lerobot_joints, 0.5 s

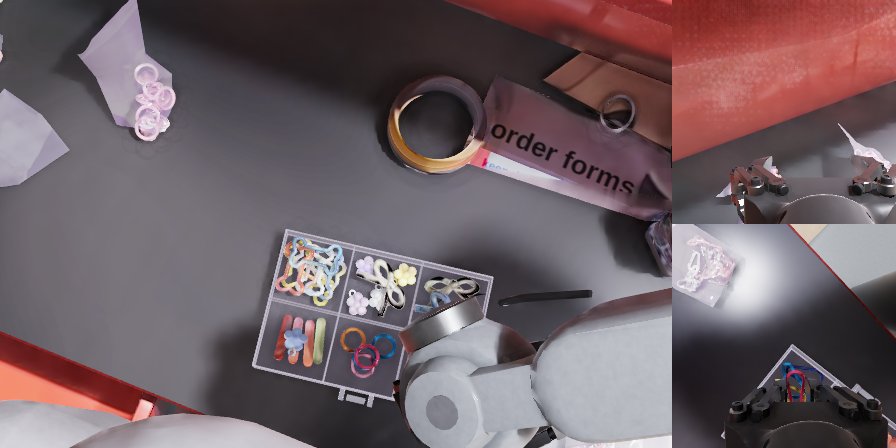R joints 29 67 -111 128 -49 12 -56, 213 -83 24, 10 0 -99, -73 68 -8, 22. L joints 97 -67 -89 -116 -5 29 72, 300 454 204, 75 -29 -59, -40 -92 -5, 89. Camera 118 -14 1052, 19 7 -98, 36 -93 0
{"right_j1.pos": 29.3, "right_j2.pos": 67.5, "right_j3.pos": -110.6, "right_j4.pos": 128.1, "right_j5.pos": -48.8, "right_j6.pos": 11.6, "right_j7.pos": -56.3, "right_grip.pos": 24, "left_j1.pos": 96.7, "left_j2.pos": -66.7, "left_j3.pos": -88.8, "left_j4.pos": -116.0, "left_j5.pos": -4.8, "left_j6.pos": 28.7, "left_j7.pos": 71.7, "left_grip.pos": 100}

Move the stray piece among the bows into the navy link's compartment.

{"right_j1.pos": 29.0, "right_j2.pos": 67.3, "right_j3.pos": -110.9, "right_j4.pos": 128.0, "right_j5.pos": -49.5, "right_j6.pos": 11.4, "right_j7.pos": -55.8, "right_grip.pos": 39, "left_j1.pos": 96.7, "left_j2.pos": -66.7, "left_j3.pos": -88.8, "left_j4.pos": -116.0, "left_j5.pos": -4.8, "left_j6.pos": 28.7, "left_j7.pos": 71.7, "left_grip.pos": 100}
